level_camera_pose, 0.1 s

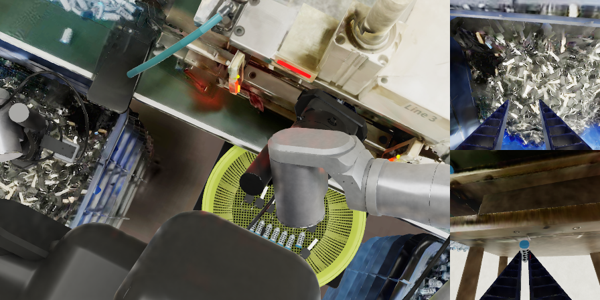R 205 893 239, 37 77 52, -82 1 57, 11. L -411 1176 196, 0 100 0, -34 0 -94, 45. Camera 1051, 0 99 16, 100 0 0
R551723310537577552418501557011 L397794299500600500466500406045

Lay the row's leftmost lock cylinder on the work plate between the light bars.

R551724310537576552418501557000
